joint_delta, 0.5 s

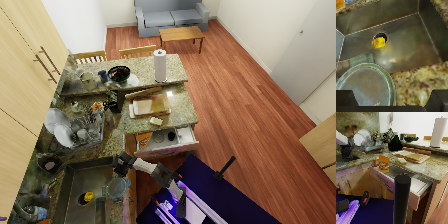R joints -25 115 86 -22 -33 -14, 473 -126 190, 71 28 -65, 13 -96 -26, 39. Camera 81 210 1426, 6 -62 -78, -100 -9 0

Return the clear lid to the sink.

R510524528519509481501
